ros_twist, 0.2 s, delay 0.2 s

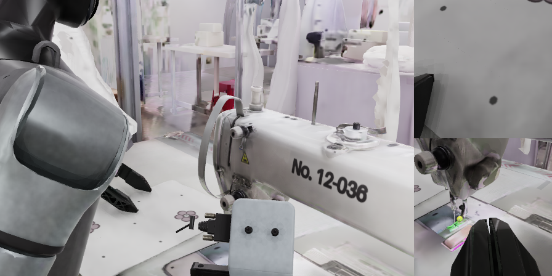R 183 -150 107, 71 70 -5, 70 -71 -1, 0. L 219 230 13, 60 -57 -56, -68 -73 1, 82. Camera -81 -429 345, 54 79 -29, 83 -56 0

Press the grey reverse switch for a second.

right_twist: {linear: {x: 0.000, y: 0.000, z: 0.000}, angular: {x: 0.00, y: 0.00, z: 0.00}}
right_gripper: {position: 0.000}
left_twist: {linear: {x: -0.002, y: 0.000, z: 0.000}, angular: {x: 0.01, y: 0.01, z: 0.00}}
left_gripper: {position: 0.082}
